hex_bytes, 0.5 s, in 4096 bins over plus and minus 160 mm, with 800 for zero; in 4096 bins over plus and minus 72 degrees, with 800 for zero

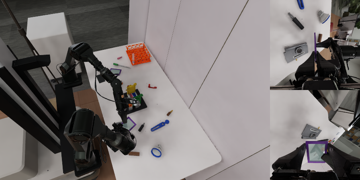R -68 873 403, -15 73 67, -68 -57 47, 69. L -57 847 449, 22 69 -69, 14 -72 -68, 4. Camera 959, 0 78 63, 100 0 0

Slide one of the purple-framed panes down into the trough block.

8027FE71F8017FC803347800800800800800800FFF
